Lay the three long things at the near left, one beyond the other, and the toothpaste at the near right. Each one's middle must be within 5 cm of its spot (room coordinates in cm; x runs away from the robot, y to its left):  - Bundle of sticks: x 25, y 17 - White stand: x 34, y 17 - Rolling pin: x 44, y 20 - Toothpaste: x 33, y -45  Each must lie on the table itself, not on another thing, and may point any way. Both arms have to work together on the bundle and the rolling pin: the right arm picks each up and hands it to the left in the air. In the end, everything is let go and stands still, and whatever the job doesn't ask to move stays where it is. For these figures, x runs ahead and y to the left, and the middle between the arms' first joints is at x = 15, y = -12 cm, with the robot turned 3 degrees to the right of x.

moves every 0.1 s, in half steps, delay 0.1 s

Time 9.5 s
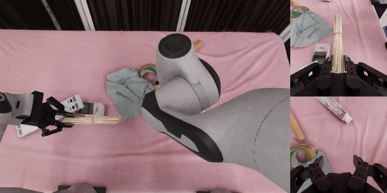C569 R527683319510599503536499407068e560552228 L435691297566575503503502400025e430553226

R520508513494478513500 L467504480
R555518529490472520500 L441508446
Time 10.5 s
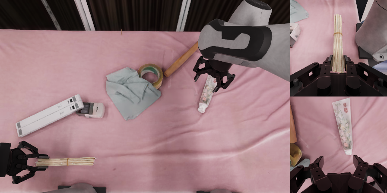C569 R559693334481594471585500447068e571559258 L417701261567574503503502400025e428553222

R550570516489482506500 L503522479
R529562504 L500506494
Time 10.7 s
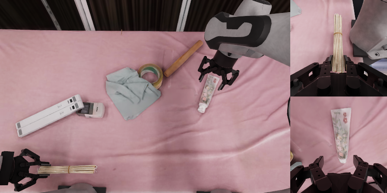C569 R566700337481591463590500456068e574565268 L417705256567575502502501400025e427553227

R503528497 L502498504
R498506496
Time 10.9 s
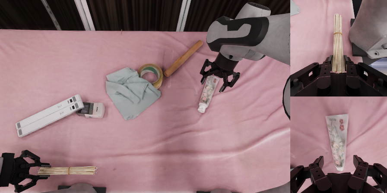C569 R568705338481590462590501456068e576567272 L417705256566575502502501400025e427554229

hold
hold
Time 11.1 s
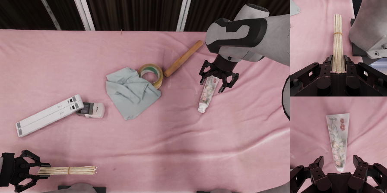C569 R567706338481591462590501456068e575567273 L417705256566575502502501400025e427554229

hold
hold
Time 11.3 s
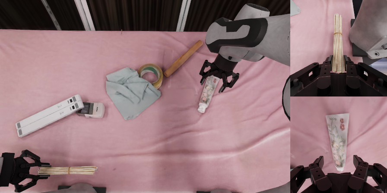C569 R567705337481591462590500456068e575567272 L417705256567575502502501400025e427554228

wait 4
R501522499499496499500 L499518499
R503542497499494499500 L499538499497500500490
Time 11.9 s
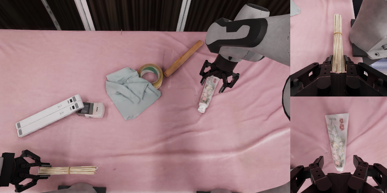C569 R568706337482591462590500457068e576568273 L417705256567574503502502400025e427554231

R498550493 L497550497
R494540492 L497544503
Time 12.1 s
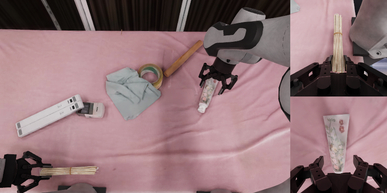C569 R568713336483590460591499459068e576570276 L417711255567575500501499400025e426556245

R495520493 L496526507
R496514496 L496516502
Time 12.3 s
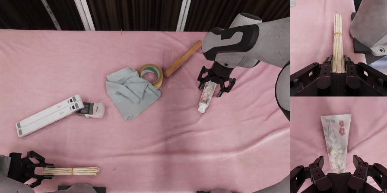C569 R568715335483590461591499459068e576571277 L417713256566575500501499400025e426558254

R497508497500500500460 L497508500501498499521
R497504500500498500460 L500506500500500500521
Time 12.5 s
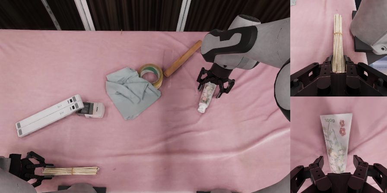C569 R567716335483590461591499459066e576572278 L417715256567575501502500400025e425559257

R497500500501498501460 L500504500500500500521
R499500501501500501460 L500504500500500500514
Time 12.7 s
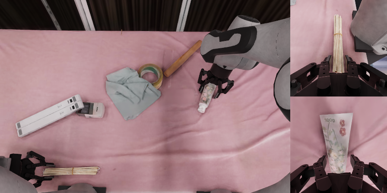C569 R567716335483590460591499459051e576572278 L417715256567574501502500400036e425560258

R500500500500502500460 L500502500500500500506
R499500499500500500462
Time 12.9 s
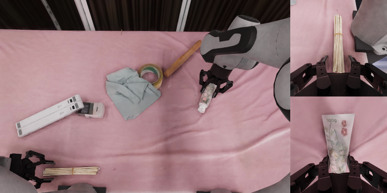C569 R567716335483590461591499459037e576572278 L417715256567574501502500400046e425560258

R499500499500500500463
R499500499500500500463
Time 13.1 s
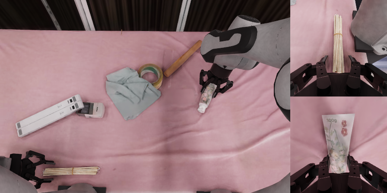C569 R567716335483590461591499459037e576572278 L417715256567574501502500400046e425560258

R499500499500500500463
hold
R499478499 L493482499503500500500
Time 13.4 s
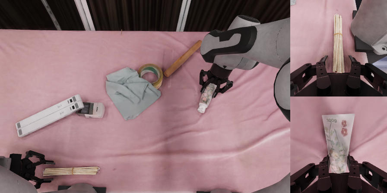C569 R567716335483590461591499459037e576572278 L417715256567574501502500400046e425560258

R500456500 L487462499
R503410497 L475424512503496500538
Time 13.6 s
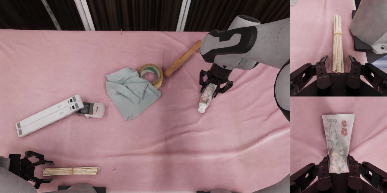C569 R567713335483591461591499459037e575569275 L415712256567574502502501400046e425557250

R502384491501502501490 L470402524501494499538
R517406448 L464418560500484497535
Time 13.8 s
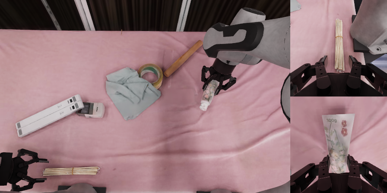C569 R567704335483591461591499459037e575566270 L413705258567574504504501400054e426555236

R531442409500504500490 L461448584498476496526
R543488382499506501490 L467484608496478496518
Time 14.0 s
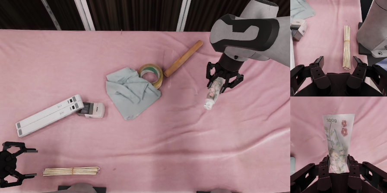C569 R569695328483591461591500458037e574560261 L408696265567573511513503401071e427554220

R543500388501506501490 L470492619497474494509
R542502389 L468496615503470494500
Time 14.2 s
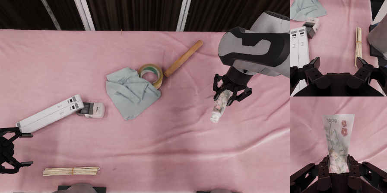C569 R574694316481590461590500456037e574556252 L405695277567573515521501402084e426554231

R540502388503504500490 L471500609504470496500
R542504386 L489526604501476496500
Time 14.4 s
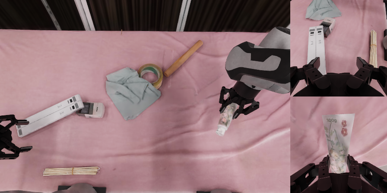C569 R578695304480590462589500454037e573554244 L402694289566571524533501406084e428555245

R543506388501504499490 L502544596501482496500
R541524396 L510556560500492497500
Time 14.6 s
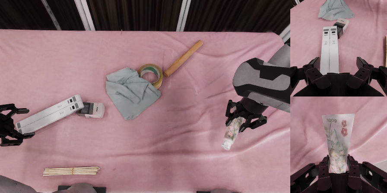C569 R582695291480590462588500453037e573552235 L401697300565570530540501409084e430559257

R538536405 L512548541
R528546434 L506518517
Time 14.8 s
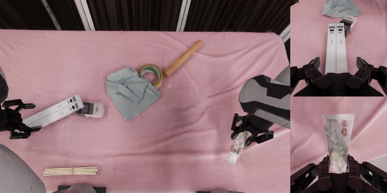C569 R586698280480590462588499452037e572552229 L403704306565570530542500409084e431563268

R519546458 L499504504e493498496
R509526490 L497494497
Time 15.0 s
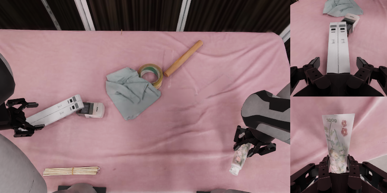C569 R588703273480591463588500452037e573552230 L403706307565570531542501409084e431565271

R506508500 L499496499
R503494506
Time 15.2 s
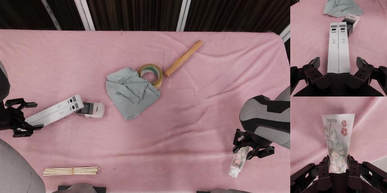C569 R589706272480591463588499452037e574552232 L403705307565569531543501410084e430564270

R503494503
hold
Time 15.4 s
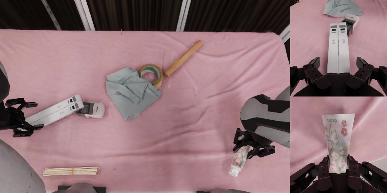C569 R589706273480591463588499452037e574552232 L403705307565569531542501409084e430564270

hold
hold
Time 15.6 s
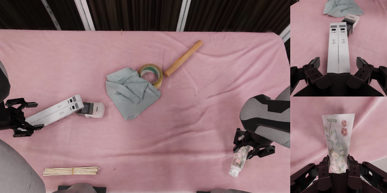C569 R589706273480591463588499452037e574552232 L403705307565570531542501409084e430564270

hold
hold
hold
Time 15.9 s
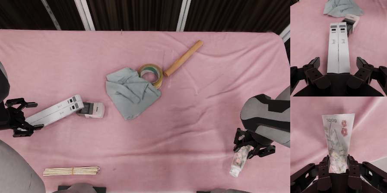C569 R589705273480591463588500452037e574552232 L403705307565569531542501409084e430564270

hold
R501518501501502501490 L512514505
R501538501 L523526510
R501550501 L527534511
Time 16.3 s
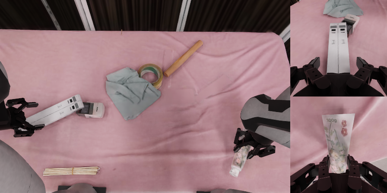C569 R589707273480591463588500452037e575552234 L404706307565569531543501410084e430565270

R500544503 L523530510500498500500
R499526504 L512518508
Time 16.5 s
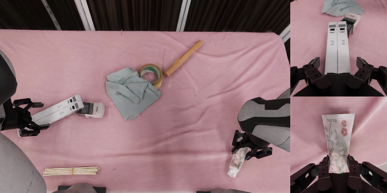C569 R590712272479591463588500452037e578554241 L407709309565569531543500410084e431566273

R497516503 L507512504
R497510503500502500523 L503508503501500501460
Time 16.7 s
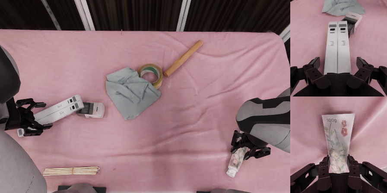C569 R590714273479591463588500452037e579554244 L409711309565569531543500410084e431567274

R497506503500502500523 L502506504503500500460
R497504503500500500523 L500506503500500500460
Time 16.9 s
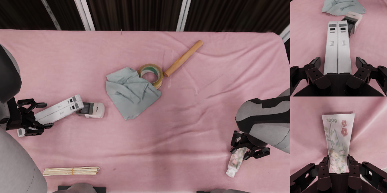C569 R590715273479591463587500451040e579555245 L409711309565569532543501410076e431567275

R497504500500500500517 L501504501500500500460
R497504500500500500508 L500502503500500500460
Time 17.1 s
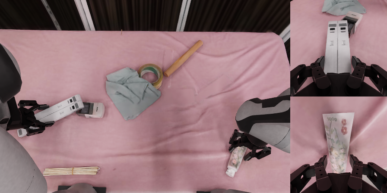C569 R590715273479591463587500451056e579555245 L409712309565569532543501410061e431567275

L501502501500500500460
L501502501500500500460
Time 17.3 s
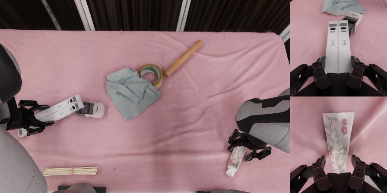C569 R590715273479591463587500451060e579555246 L409712309565569532543501410058e431567275

L501502501500500500460
hold
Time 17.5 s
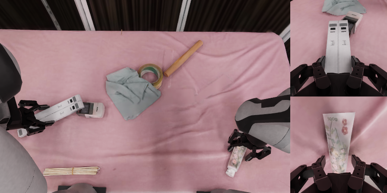C569 R590716273479591463587500451060e579555246 L409712309565569532543501410058e431567275

hold
R502478504 L500480500
R505458507 L500460500
R504418522500500500494 L503422497499510501490
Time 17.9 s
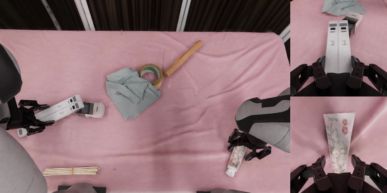C569 R590714274479591464587500451060e578554243 L409710310565569532543501410058e432566273

R503398532501502499494 L505402491499518504490
R485418567504504496500 L522418479498534509490
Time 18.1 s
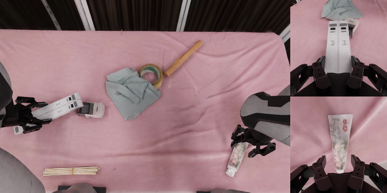C569 R590705277479591464587501451056e575552234 L410702310566570528538501408058e432561264

R467452592505504494500 L539448466495548512490
R454490610507506495500 L560486452494546513490
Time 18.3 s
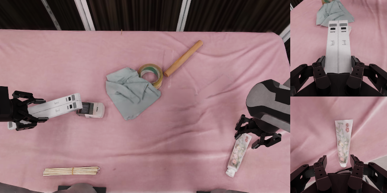C569 R588696284480592467586500449054e572552228 L412694307567572518524502403058e432556251

R457498612508508494500 L569498452498540511490
R461496611511510494500 L580512433500520506490
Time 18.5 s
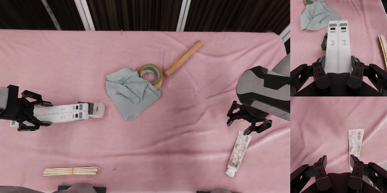C569 R583696296482594470585500447054e572552233 L419693303565576505507501400058e431554243

R457496610510508492500 L580520424
R458498611511508491500 L559536418
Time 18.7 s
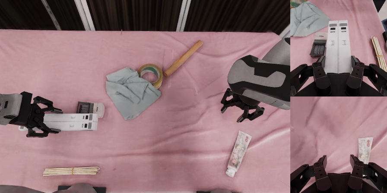C569 R578695308483595475583500445054e572553239 L428695296564576501501500400058e430553234

R460498612511510491500 L537546418
R460498612511510491500 L508546434
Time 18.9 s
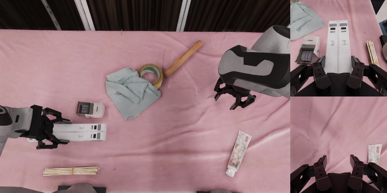C569 R574695320485597480581500442054e572554245 L434699287564577501502500400058e428553227

R461496611511508491500 L498538452
R463498612511508491500 L493518480
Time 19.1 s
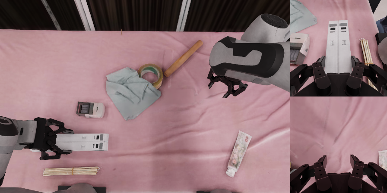C569 R569695332488598485579500439054e572556251 L435704280564577501502500400058e428553229

R460498612509510490500 L497504497
R461498614509508490500 L502496507
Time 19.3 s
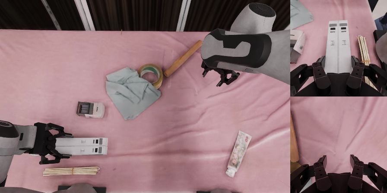C569 R563694347491599490576501436054e571559259 L435705278564577501502500400058e428553232

R461496614509508490500 L500496503
R463500612508508491500
